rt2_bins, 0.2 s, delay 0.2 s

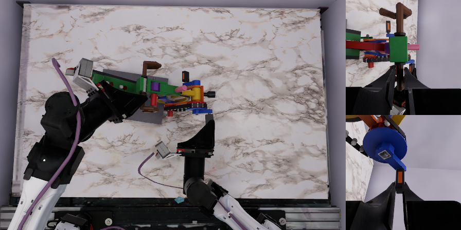R 329 -108 196, 100 -5 0, 0 10 99, 13. L 395 77 272, 65 -64 -41, 1 -53 85, 10. Camera 301 0 853, 8 -1 -100, 0 -100 1

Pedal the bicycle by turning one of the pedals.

0 128 132 120 129 128 127 255 128 128 128 128 128 128 255
